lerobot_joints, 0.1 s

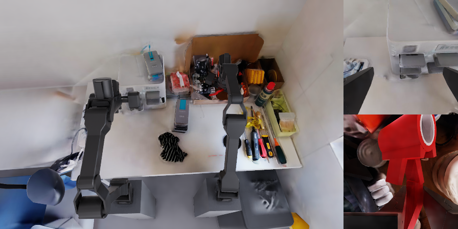R joints -4 138 126 -59 7 25, 541 -282 60, 30 -15 -94, -51 -86 -2, 15. L joints -1 70 74 -44 1 -1, 353 214 277, 77 -2 -64, -1 -100 2, 85. Camera -120 -2 940, 50 0 -87, -2 -100 -2
{"right_j1.pos": -4.4, "right_j2.pos": 138.2, "right_j3.pos": 125.7, "right_j4.pos": -59.0, "right_j5.pos": 7.4, "right_j6.pos": 25.3, "right_grip.pos": 18, "left_j1.pos": -0.7, "left_j2.pos": 69.6, "left_j3.pos": 73.6, "left_j4.pos": -43.6, "left_j5.pos": 0.7, "left_j6.pos": -0.8, "left_grip.pos": 99}

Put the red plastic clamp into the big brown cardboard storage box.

{"right_j1.pos": -4.3, "right_j2.pos": 140.8, "right_j3.pos": 127.9, "right_j4.pos": -60.9, "right_j5.pos": 7.4, "right_j6.pos": 25.5, "right_grip.pos": 0, "left_j1.pos": -0.7, "left_j2.pos": 69.6, "left_j3.pos": 73.6, "left_j4.pos": -43.6, "left_j5.pos": 0.7, "left_j6.pos": -0.8, "left_grip.pos": 100}
